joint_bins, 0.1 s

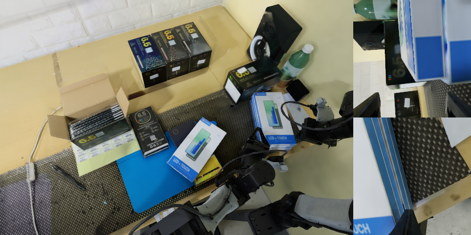R joints -48 82 53 -54 -14 -14, 203 -463 72, 26 7 -96, -52 -83 -20, 0. L joints -76 150 103 37 -36 84, 255 -322 63, 76 -63 -15, -11 10 -99, 61. Camera 107 16 701, 42 -14 -90, -32 -95 0

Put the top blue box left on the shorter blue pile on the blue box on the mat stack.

128 128 128 128 128 128 0 128 126 127 127 128 128 154
